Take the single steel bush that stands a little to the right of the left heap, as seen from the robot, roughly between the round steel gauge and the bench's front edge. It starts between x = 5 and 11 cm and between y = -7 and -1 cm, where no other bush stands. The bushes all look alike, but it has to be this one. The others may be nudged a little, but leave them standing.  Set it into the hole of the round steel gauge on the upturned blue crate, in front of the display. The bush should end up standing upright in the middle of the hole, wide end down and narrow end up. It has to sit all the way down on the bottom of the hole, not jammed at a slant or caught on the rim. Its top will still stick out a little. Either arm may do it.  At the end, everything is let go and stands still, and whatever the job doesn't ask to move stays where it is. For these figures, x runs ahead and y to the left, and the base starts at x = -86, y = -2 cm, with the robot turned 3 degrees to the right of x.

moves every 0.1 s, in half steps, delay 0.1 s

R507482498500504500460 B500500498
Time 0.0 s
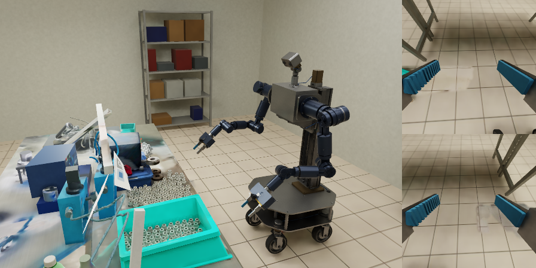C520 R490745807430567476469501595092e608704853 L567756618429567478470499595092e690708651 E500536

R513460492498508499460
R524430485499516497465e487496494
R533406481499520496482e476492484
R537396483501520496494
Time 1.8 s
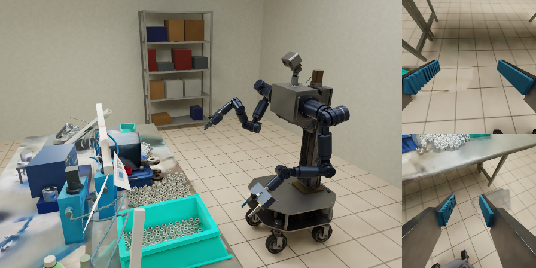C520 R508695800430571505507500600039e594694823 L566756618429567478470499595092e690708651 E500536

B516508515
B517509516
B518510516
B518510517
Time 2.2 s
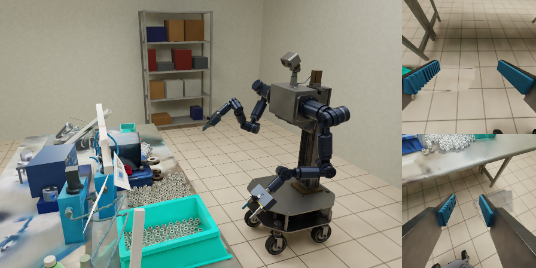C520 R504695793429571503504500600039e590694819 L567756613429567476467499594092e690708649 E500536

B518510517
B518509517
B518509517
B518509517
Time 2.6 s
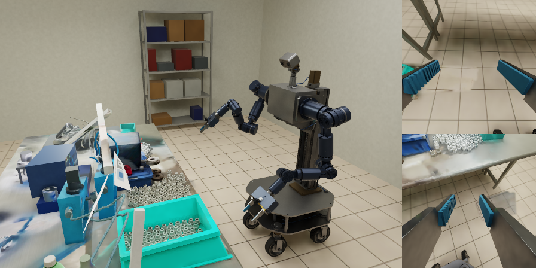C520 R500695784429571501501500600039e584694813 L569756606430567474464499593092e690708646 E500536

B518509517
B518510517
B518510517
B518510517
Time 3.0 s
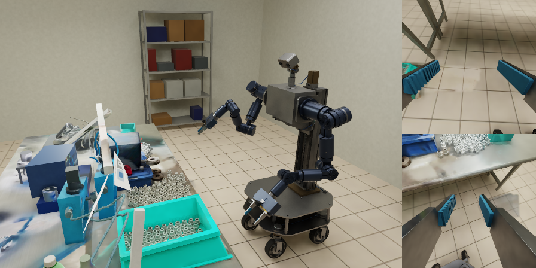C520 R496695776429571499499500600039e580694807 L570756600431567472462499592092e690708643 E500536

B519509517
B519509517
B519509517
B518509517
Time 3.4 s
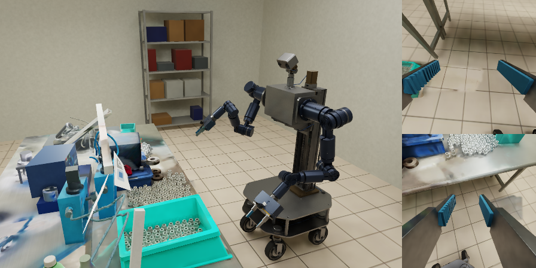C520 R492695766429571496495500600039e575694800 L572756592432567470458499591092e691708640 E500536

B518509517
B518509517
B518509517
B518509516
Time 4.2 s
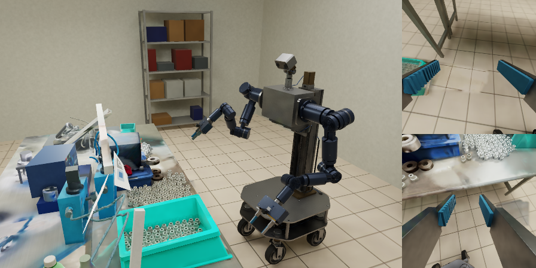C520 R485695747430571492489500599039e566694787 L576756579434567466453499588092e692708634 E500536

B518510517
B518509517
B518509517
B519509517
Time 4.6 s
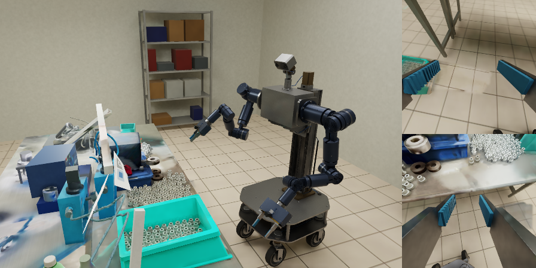C520 R482695738430571490486500599039e562694779 L579756573435567463450499587092e692708631 E500536

B519509517
B519509516
B518509517
B518509517
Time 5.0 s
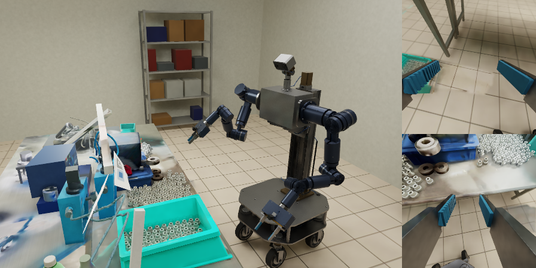C520 R480695728430571487482500598039e558694772 L581756566436567461447499585092e693708629 E500536

B518509517
B518509517
B518509517
B518509517
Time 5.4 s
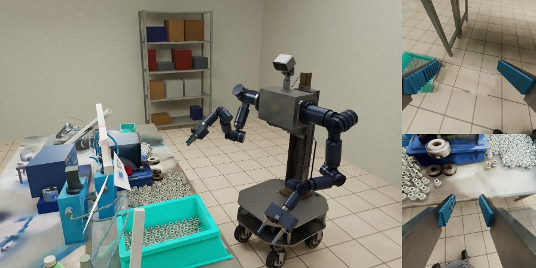C520 R478695719431571485479500598039e554694765 L584756560437567459445499583092e694708626 E500536

B518509517
B518509517
B519509517
B519509517
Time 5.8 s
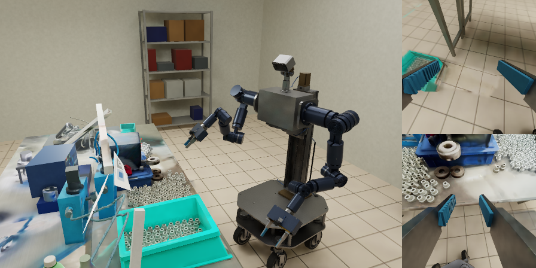C520 R476695710431571483477500597039e551694759 L587756555439567458442499582092e695708623 E500536

B519509517
B518509517
B518509516
B518509516
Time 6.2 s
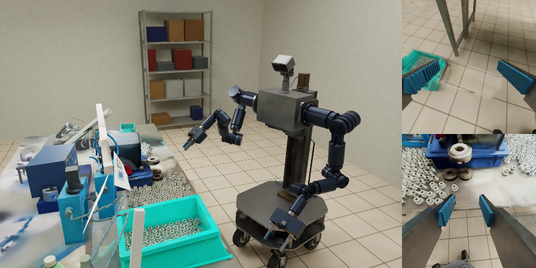C520 R474695699432571481473500596039e547694750 L590756548440567456439499580092e696708620 E500536

B518509517
B514506512
B510504508
B506502504
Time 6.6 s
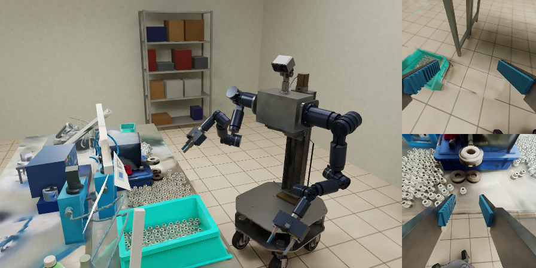C520 R473695690433571479470500596039e545694744 L593756542441567454437499578092e697708618 E500536

hold
hold
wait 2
R481516492502500494500
R461532481505500491500
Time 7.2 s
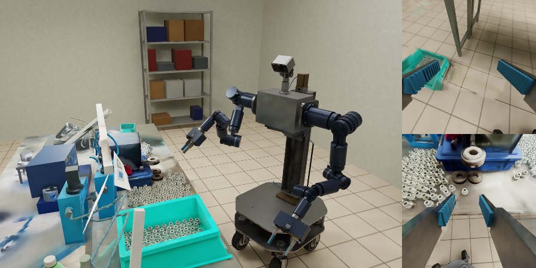C520 R472695688433572479470500595039e543693742 L594756541442567454437499578092e697708617 E500536

R436550468505500484500
R418568459507500475500
R428566465504500483500
R446562474502500491500
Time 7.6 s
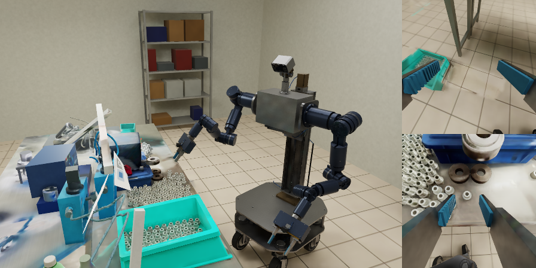C520 R458708681444581482469499595039e535688739 L594756541442567454437499578092e697708617 E500536

R469554485
R484540494
R494522498
R498506499
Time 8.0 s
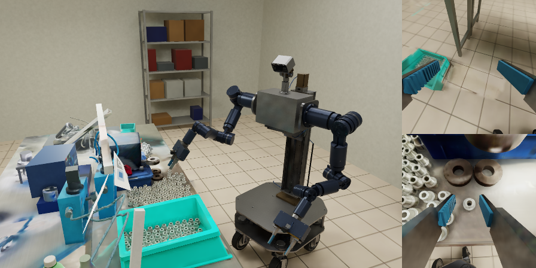C520 R452718678446582483469499595039e532687739 L594756541442567454437499578092e697708617 E500536

hold
hold
R497514503
R494526508
R496526507
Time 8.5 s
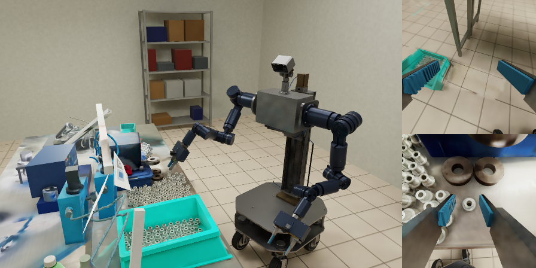C520 R451720678446582483469500595039e532687740 L594756541442567454437499578092e697708617 E500536

R497520503
R500512500
R500506500
R500504500500500500470
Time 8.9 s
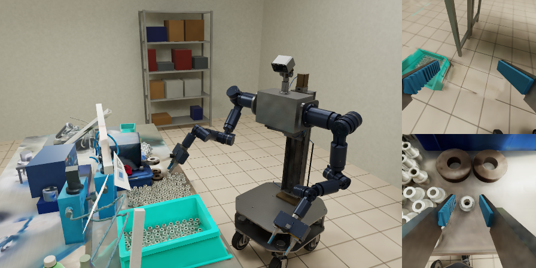C520 R451724679446582483469500595039e533689741 L594756541442567454437499578092e697708617 E500536

R500502500500500500470
R500500500500500500489
R500500500500500500491
R500500500500500500491
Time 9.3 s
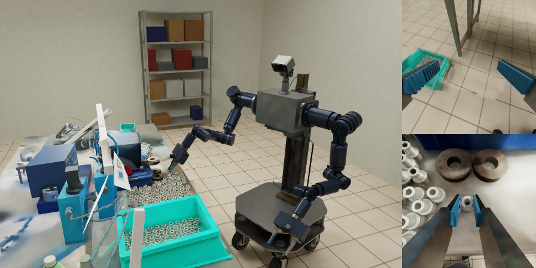C520 R451724679446582483469500595019e533689741 L594756541442567454437499578092e697708617 E500536

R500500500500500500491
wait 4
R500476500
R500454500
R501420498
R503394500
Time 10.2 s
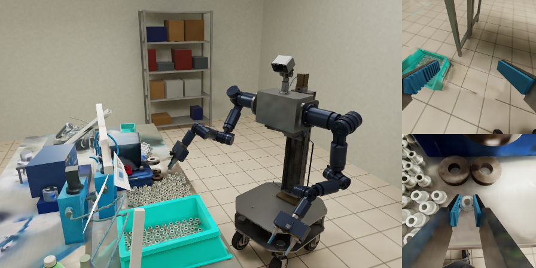C520 R451717680446583483470499595019e530686739 L594756541442567454437499578092e697708617 E500536

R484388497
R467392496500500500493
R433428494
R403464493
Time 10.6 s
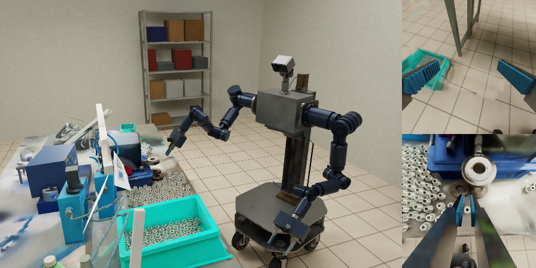C520 R446695678446583483470499595010e523675733 L594756541442567454437499578092e697708617 E500536

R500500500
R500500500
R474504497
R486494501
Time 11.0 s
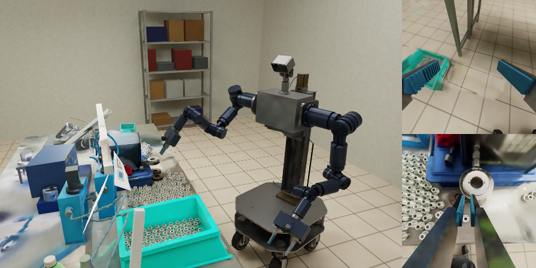C520 R438693678446583483470500595010e518670732 L594756541442567454437499577092e697708617 E500536

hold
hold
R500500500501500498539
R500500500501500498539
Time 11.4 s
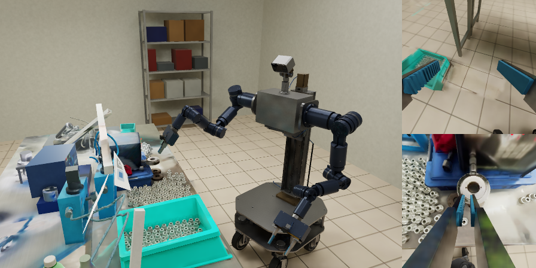C520 R437693678446583484470500596019e517669732 L594756541442567454437499577092e697708617 E500536

R500500500500500500520
hold
hold
hold
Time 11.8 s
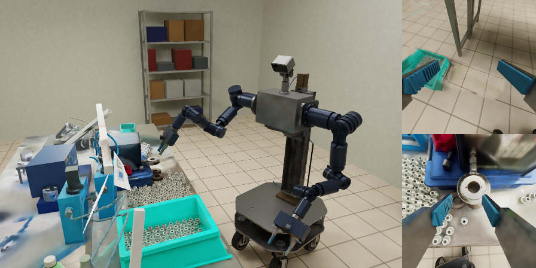C520 R437693678446583484470500596049e517669732 L594756541442567454437499577092e697708617 E500536

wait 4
R520500501500500500490
R537500502500500500490
R559524504
R576546505499500502500
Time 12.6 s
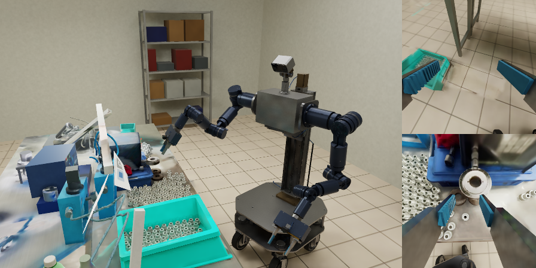C520 R443693679446583483470499595040e519672733 L594756541442567454437499577092e697708617 E500536

R549574504
R516592503
R504582501
R500568500
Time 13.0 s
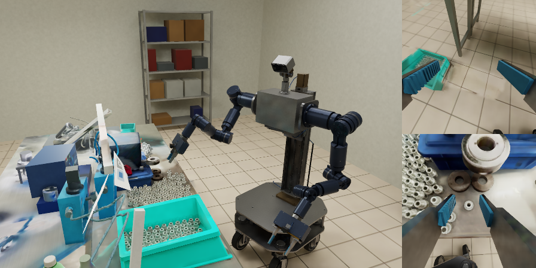C520 R451707679446582483469500595039e528683736 L594756541442567454437499577092e697708617 E500536

R499550502
R499536502
R498518499
R500504500
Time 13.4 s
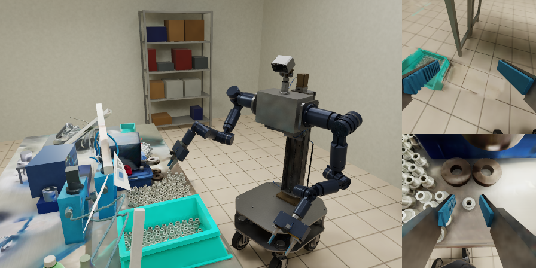C520 R451719679446583483469500595039e531687740 L594756541442567454437499577092e697708617 E500536

hold
hold
R496512502
R492524504
R496524505
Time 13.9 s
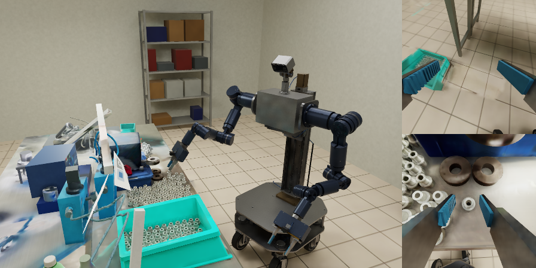C520 R451720679446582483469500595039e531688740 L594756541442567454437499577092e697708617 E500536

R497520503
R500512500
R500506500
R500502500500500500470
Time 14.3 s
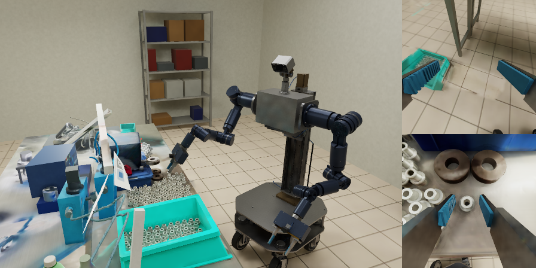C520 R450724679446582483469500595039e532689741 L594756541442567454437499577092e697708617 E500536

R500500500500500500470
R500500500500500500488
R500500500500500500491
R500500500498500499491
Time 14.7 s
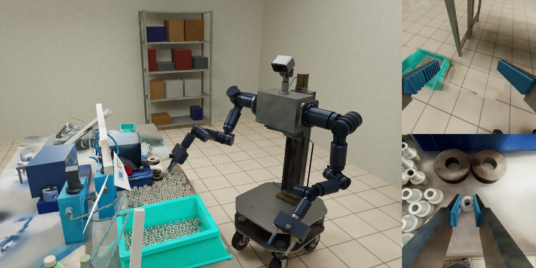C520 R450724679446582483469500595019e532689741 L594756541442567454437499577092e697708617 E500536

R500500500500500500491
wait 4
R500478500
R500454500
R500420500
R502396501
R487390497
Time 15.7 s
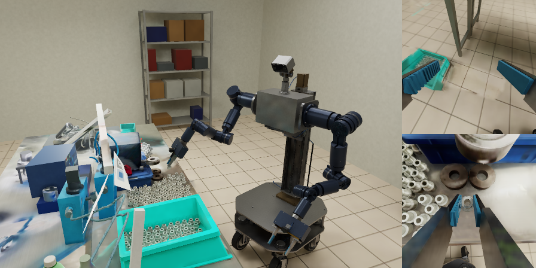C520 R450714680446583484470499595019e529686739 L594756541442567454437499577092e697708617 E500536

R470392496
R435426494
R405462489
R411486492
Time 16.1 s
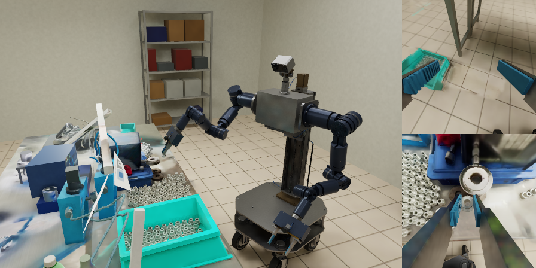C520 R440693678446583484470499595019e519672733 L594756541442567454437499577092e697708617 E500536

R427502494
R450514498
R470520501
R487512503
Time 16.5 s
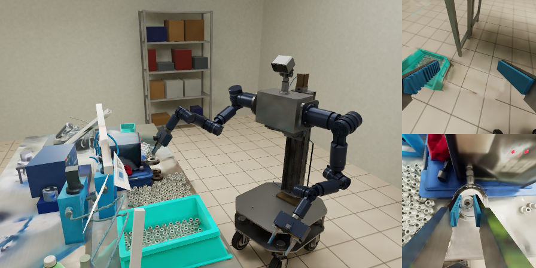C520 R426694677446582483470499595019e512664733 L594756541442567454437499577092e697708617 E500536

hold
hold
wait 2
R495508503
R491516508
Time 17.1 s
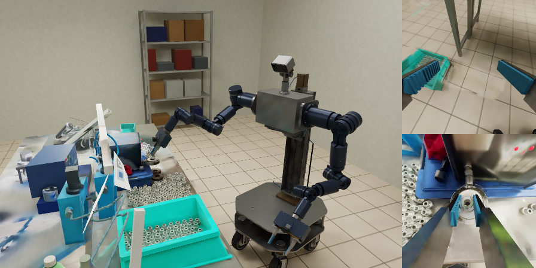C520 R425696678446583484470499595019e512664733 L594756541442567454437499577092e697708617 E500536

R495518506
R499520502
R500516500
R500514500
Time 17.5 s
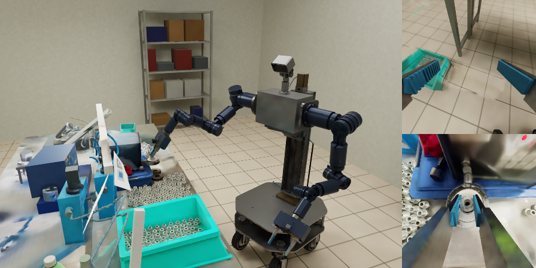C520 R424699678446582483469499595019e512665734 L594756541442567454437499577092e697708617 E500536

R500508500
Re494500511
Re492500509
hold
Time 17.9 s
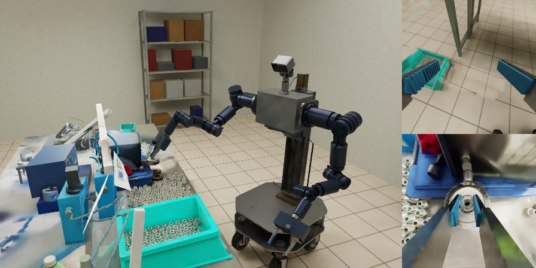C520 R424701678446583483469500595019e512666735 L594756541442567454437499577092e697708617 E500536

hold
hold
hold
hold
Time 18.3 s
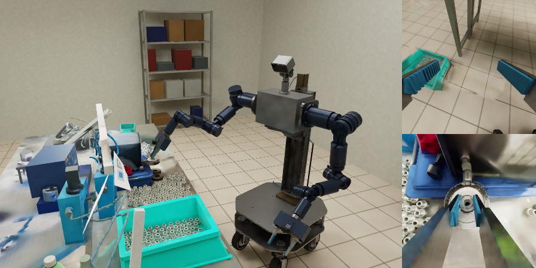C520 R424701679446583483469499595019e511666736 L594756541442567454437499577092e697708617 E500536

R500500500500500500520
R500500500500500500520
R500500500500500500507
hold
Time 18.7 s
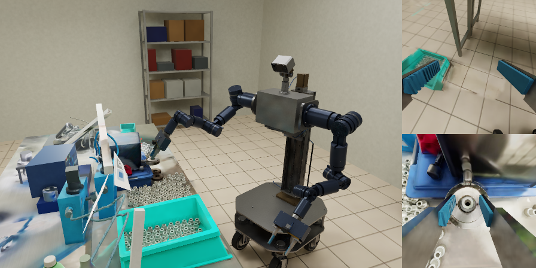C520 R424701679446583483469499595039e511666736 L594756541442567454437499577092e697708617 E500536

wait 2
R502482501
R506464502
R528452510
R550444515
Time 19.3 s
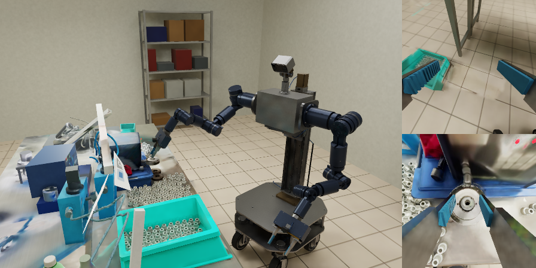C520 R426695679446582483470500595039e511665735 L594756541442567454437499577092e697708617 E500536

R557462516
R559480517
R547490515
R535492511
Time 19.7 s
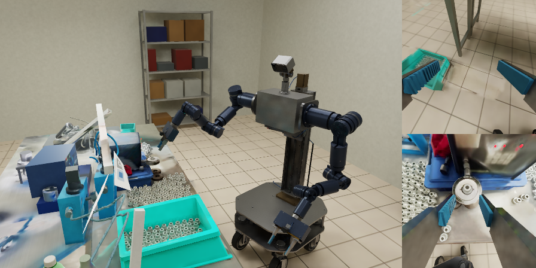C520 R437688683446582483470500595039e513668736 L594756541442567454437499577092e697708617 E500536

R518496507e498506509
R504500501e494500508
hold
hold
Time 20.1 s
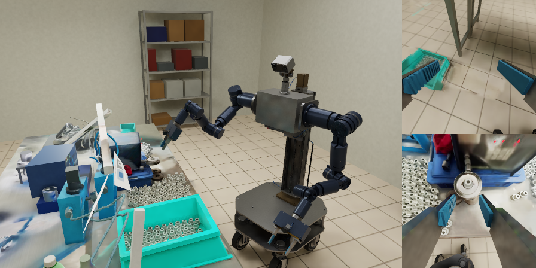C520 R441687684446582483469500595039e514670736 L594756541442567454437499577092e697708617 E500536

hold
hold
hold
hold
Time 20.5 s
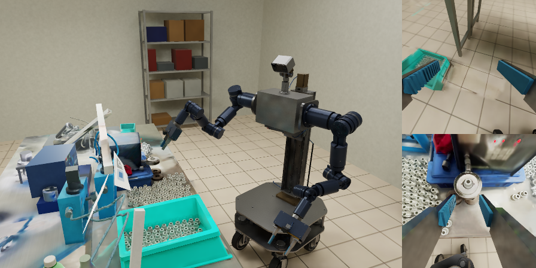C520 R441687684446582483469500595039e514670736 L594756541442567454437499577092e697708617 E500536

hold
hold
hold
hold
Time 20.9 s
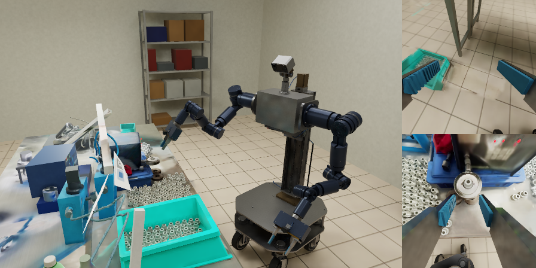C520 R441687684446582483469500595039e514670736 L594756541442567454437499577092e697708617 E500536

hold
hold
hold
hold
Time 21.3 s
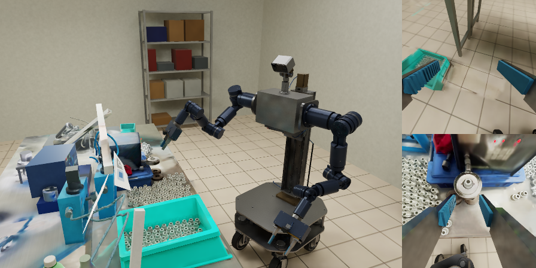C520 R441687684446582483469500595039e514670736 L594756541442567454437499577092e697708617 E500536

done
